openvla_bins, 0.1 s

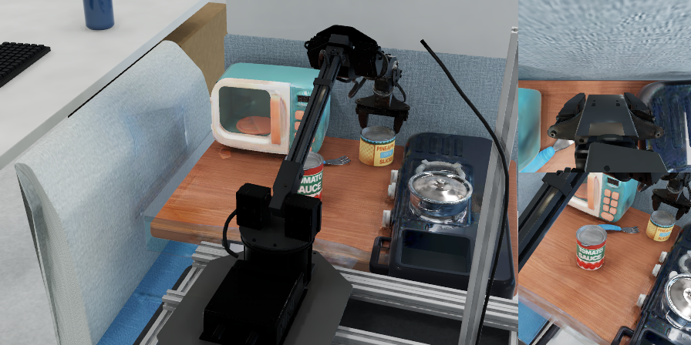R 234 -96 1427, 10 58 81, 96 15 -23, 52. Camera 673, 0 -87 -49

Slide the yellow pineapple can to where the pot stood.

128 128 128 128 128 128 255
